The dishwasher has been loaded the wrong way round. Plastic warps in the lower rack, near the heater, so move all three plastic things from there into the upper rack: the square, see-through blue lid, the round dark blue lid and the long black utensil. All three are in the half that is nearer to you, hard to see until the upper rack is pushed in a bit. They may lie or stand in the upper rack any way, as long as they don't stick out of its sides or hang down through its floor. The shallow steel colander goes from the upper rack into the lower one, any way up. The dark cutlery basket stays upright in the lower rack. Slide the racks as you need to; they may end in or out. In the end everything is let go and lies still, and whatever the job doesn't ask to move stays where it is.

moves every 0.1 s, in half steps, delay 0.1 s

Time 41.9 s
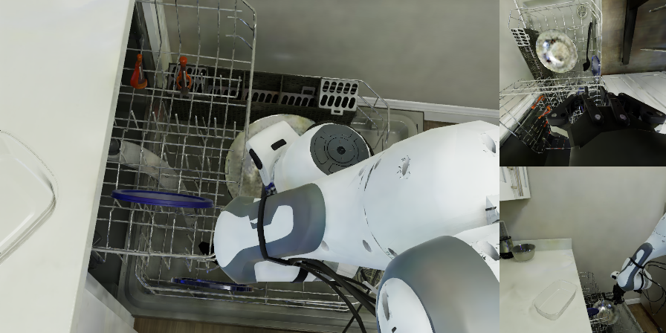C571 R516759319482598507481503402033e551602261

R564506507478504497500e536504503
R569518510476508497500
R572530508472512496500
R574542507469514493500
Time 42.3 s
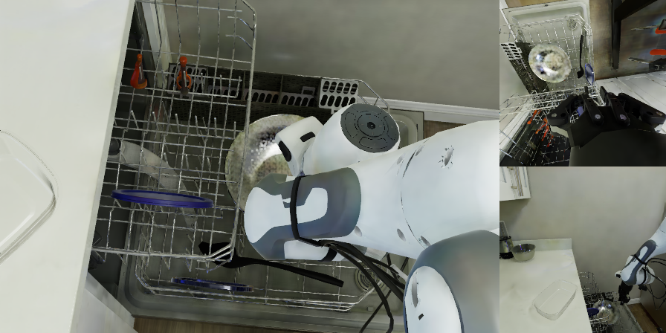C571 R528760317484599495479491403033e555601260

R569562512476510497500
R562580515482508497500
R557594512488506498500
R540582514492504499500
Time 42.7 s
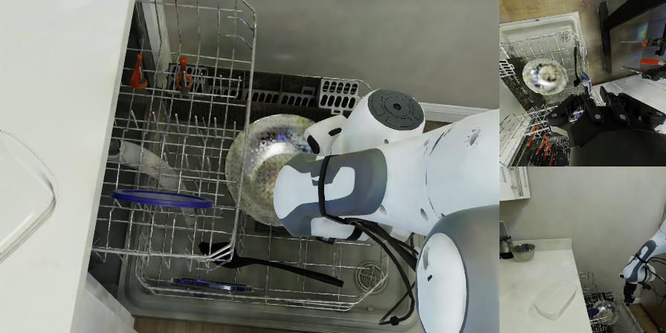C571 R539766315486598485474481405033e558605264

R532588517
R525594522
R525606522
R521594521
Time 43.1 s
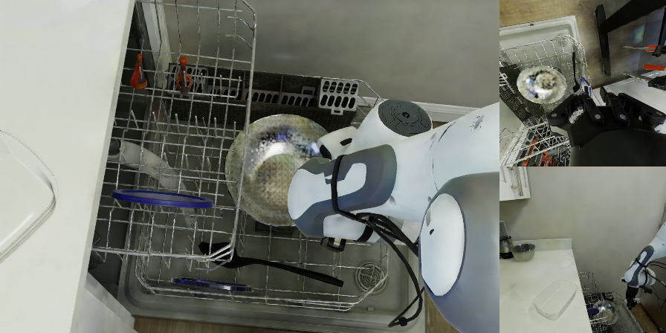C571 R544776314486597481472478407033e561612271

R517602521
R513608522
R513616524
R509602523
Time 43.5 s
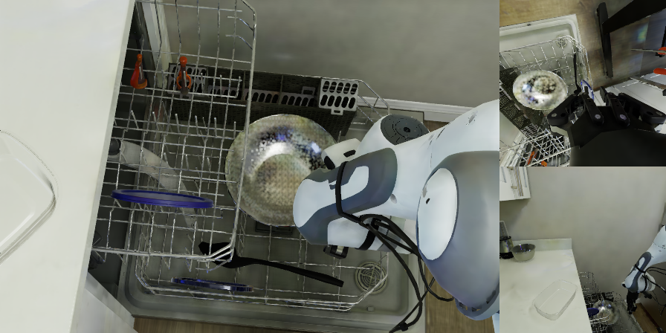C571 R546787314486597481471478407033e564621277

R509606522
R509610522
R511618520
R509604520
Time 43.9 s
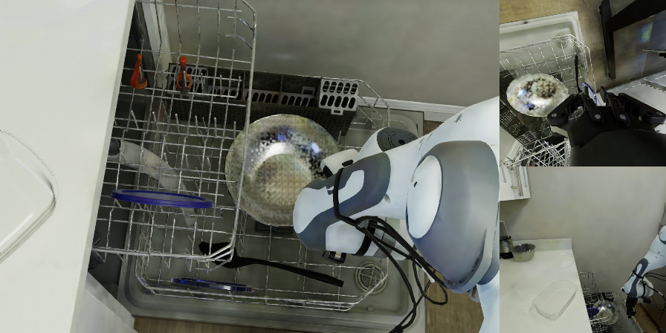C571 R548799314486597481471477407033e565632283

R510610518
R512614518
R512622516
R510608516
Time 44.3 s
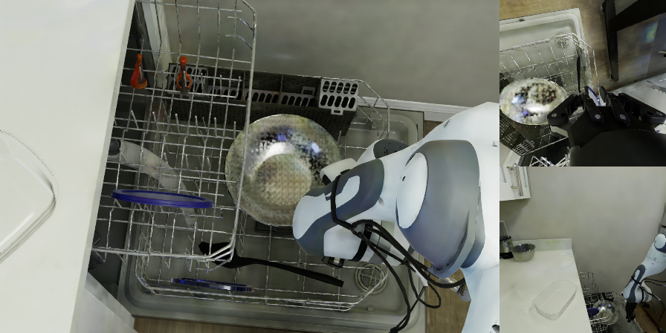C571 R549811314486597481471477407033e566643287

R510612514
R510616514
R512620514
R510608512
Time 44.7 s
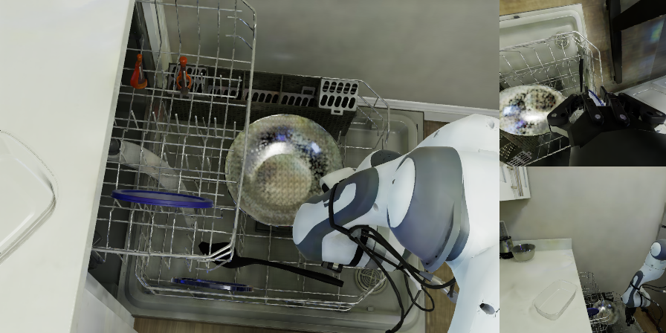C571 R550823314485597481471477407033e566654290

R508602511
R507592509
R507584509
R507576509
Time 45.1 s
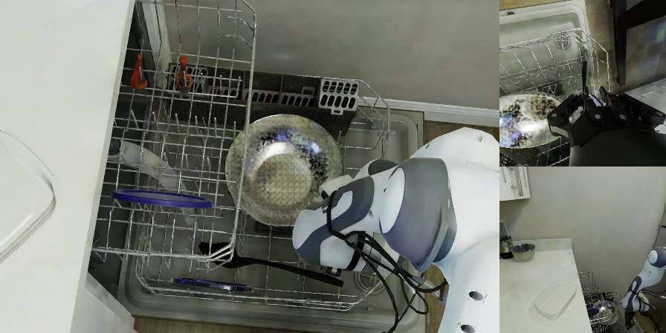C571 R552834315485597481471477407033e567665290

R505568507
R505560507
R505554505
R504552503
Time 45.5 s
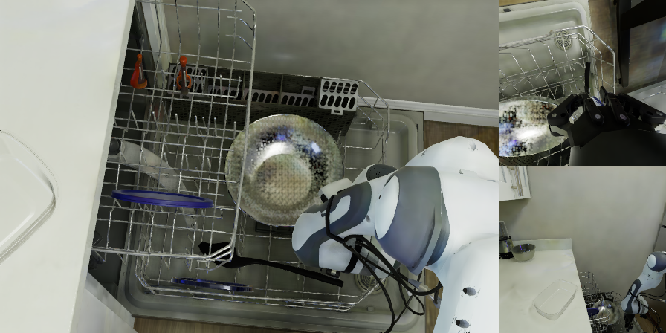C571 R552839315485597481471478407033e567670290

R504550501
R504550501
R504544499
R504538499
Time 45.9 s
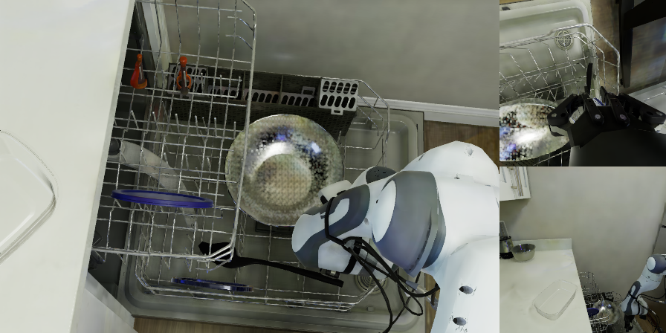C571 R552843316485597482471478407033e567674290

R502534498
R502530498
R503528496
R501524496
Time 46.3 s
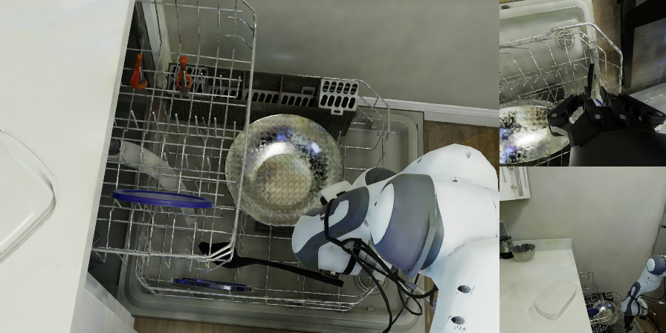C571 R553845316486597482472478406033e567676290

R500518498
R500510502
R499502504
R500498502
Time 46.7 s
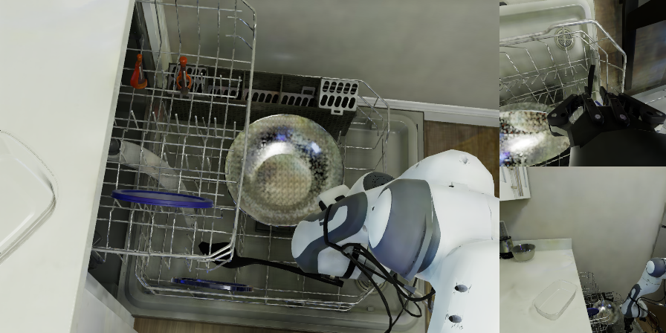C571 R553848315486597482473479406033e567679289

R500494502
R500494500
R500494498
R500494498
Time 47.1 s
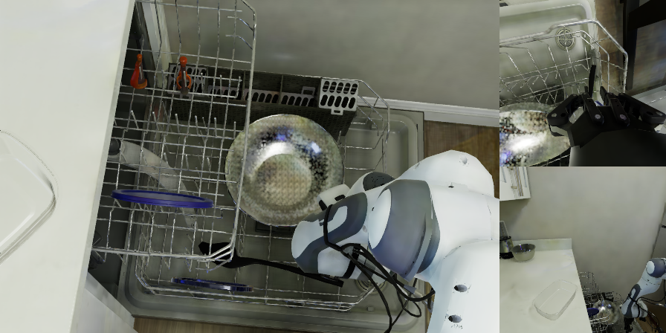C571 R553848316486597482473479406033e567679289

R500494498
R500494498
R500494498
R500496498
R500496498
R498496498
R499496496
R499496496
R499496496
R500498498
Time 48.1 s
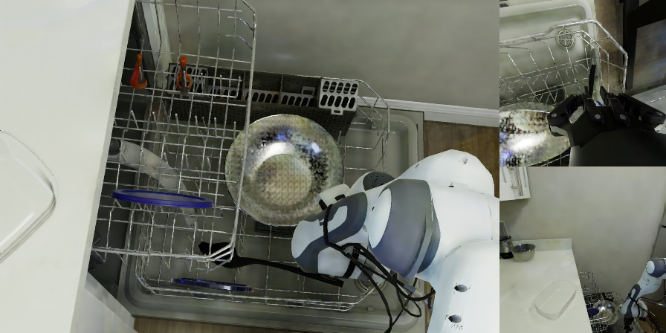C571 R553848316486597483472479406033e567679289

hold
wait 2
R497520495
R493540491500502502500
R490564486
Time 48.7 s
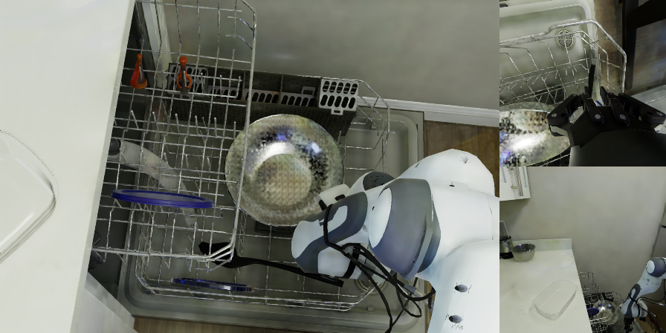C571 R553847315486597482473479406033e567679289

R488588486500504502500
R487596492
R486596498502506500500
R490580503502506500500
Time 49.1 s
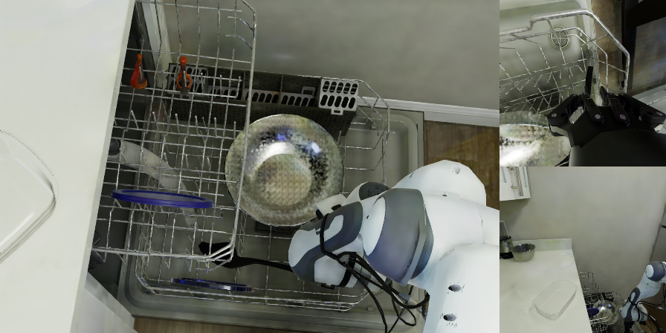C571 R551855312486597481472477407033e566685288

R491566509
R494548511
R496534512
R497526510
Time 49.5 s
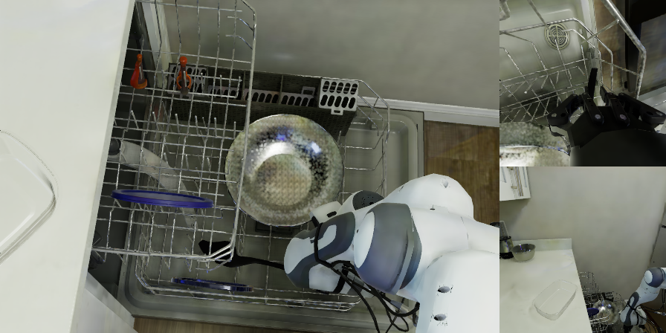C571 R550861311486597481471478407033e565692286

R497522508
R497522508
R495522505
R495520503500502502467
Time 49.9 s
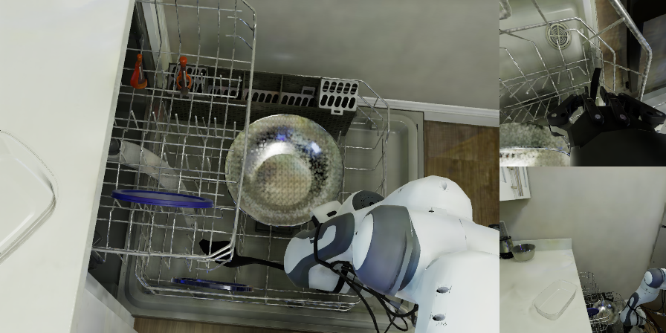C571 R551862312486597482470479407033e565694286

R496516501500502502467
R496508501500502502469
R498502502500500502479
R498500502500500502482
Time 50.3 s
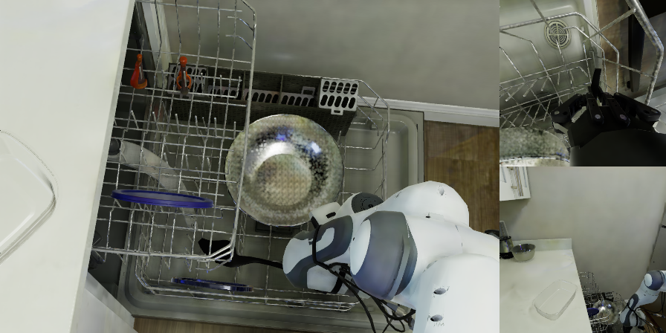C571 R550865312485597482469479407018e565696285

R500500500500500502482
R508474499500500502482
R514450498e510446518
R527406498e522400527
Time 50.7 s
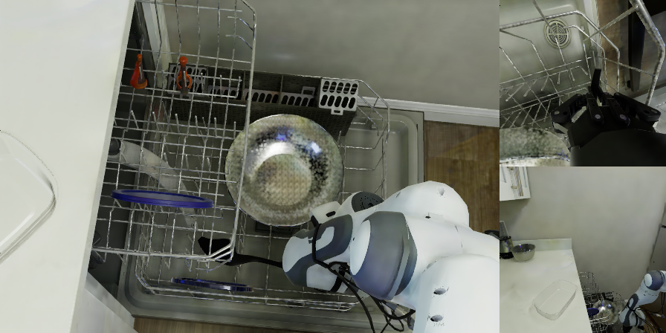C571 R550865312485597482469478408018e565695285

R537364497
R564336493502492500490
R557362486502492500490
R572360476502490500490
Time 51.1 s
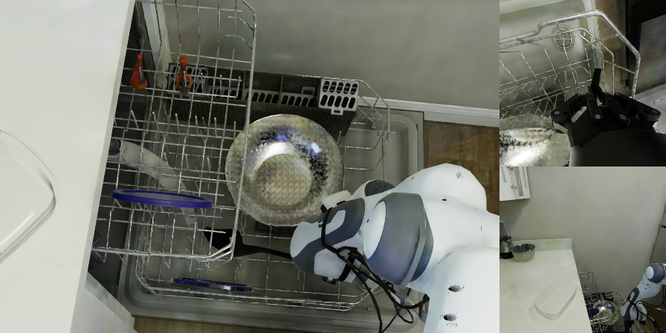C571 R555853316484597483469479407018e568685288

R579392471504484501490
R589414471508478499490
R597432474512474500490
R578448477510478499490
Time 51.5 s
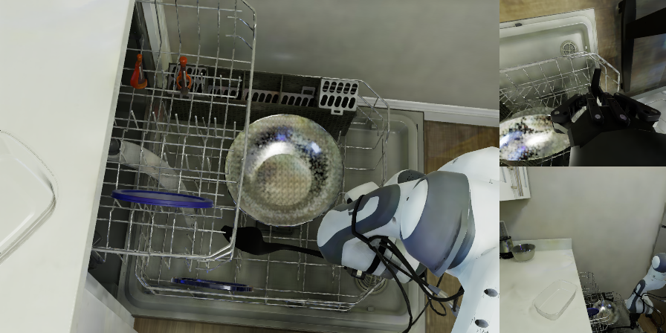C571 R566841315485598484475480405018e575672288

R587434486514474502490
R599418498518468505490
R583378512519474511490
R557344523516484516490
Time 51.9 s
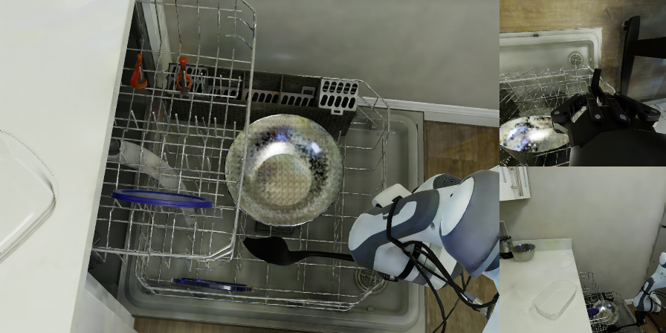C571 R580835315486598488486486402018e585666284

R520318527513490520490
R498350512508492517490
R485348506506492515490e545374438
R477346505504492517490
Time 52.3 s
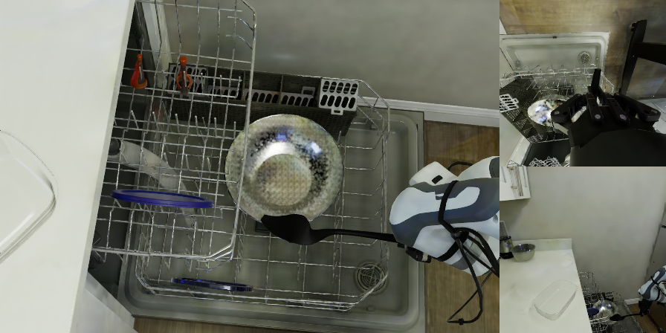C571 R587817323477597495489493401018e597652276

R476332511505494519490
R486320514505494519490
R492314513508494517490
R493322507508494515490
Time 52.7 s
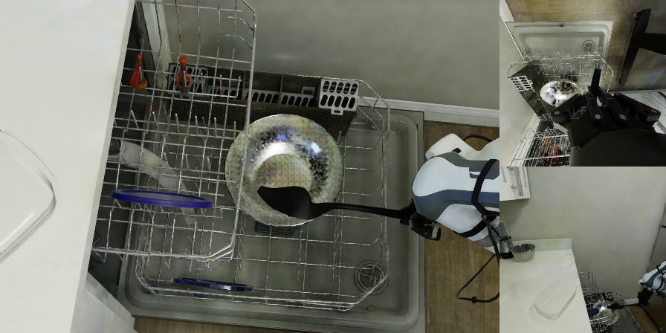C571 R584796330467595499491496401018e603639267

R490334503506496515490
R488358496504496513490
R489380492503496510490
R492422483501496504490
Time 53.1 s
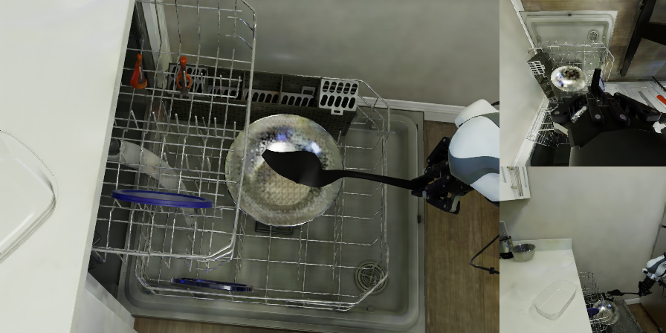C571 R583773336459591503491499400018e605627257

R496454475
R496478471
R496486471
R498488473
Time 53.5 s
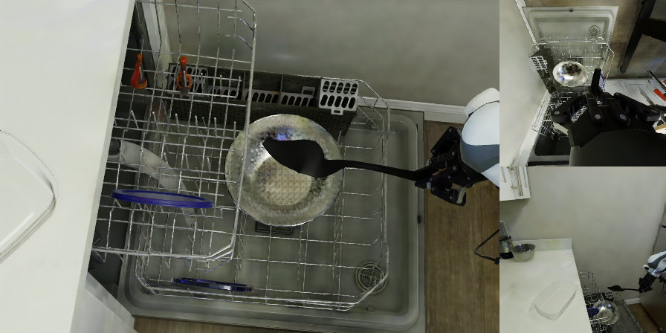C571 R582767337457590503491499400018e605623254

R500486476
R503486478
R504488484
R503490492
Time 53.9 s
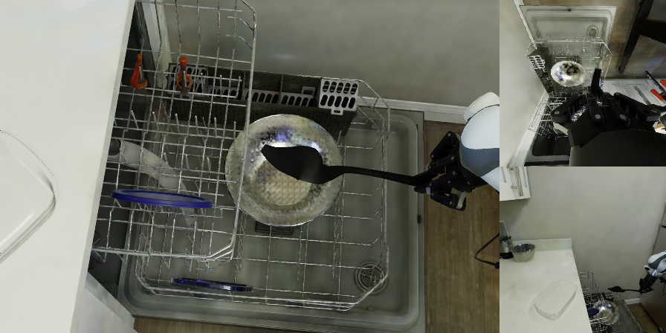C571 R582766334457590502492499400018e604622253

R500496498
hold
R499504506
R499504506
